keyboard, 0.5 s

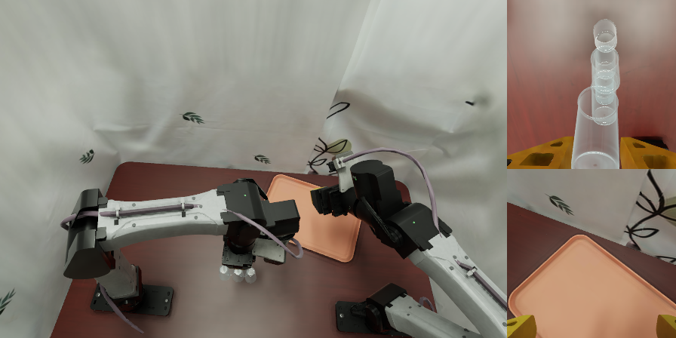R 199 637 372, -26 65 71, 94 -1 35, 69. L -21 695 230, -7 100 4, -9 3 -100, 25. Camera 871, 1 83 55, 100 -2 0

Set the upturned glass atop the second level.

L> a1 x3
